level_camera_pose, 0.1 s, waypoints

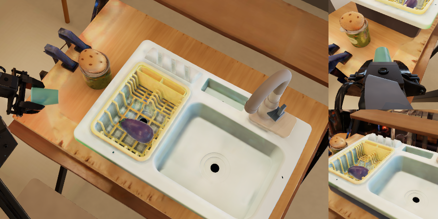R -264 758 371, 79 61 4, 4 1 -100, 39. Camera 790, 0 91 41, 100 0 0
R434690343579561504504501400039

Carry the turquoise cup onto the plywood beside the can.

R433694343580560506507500400020
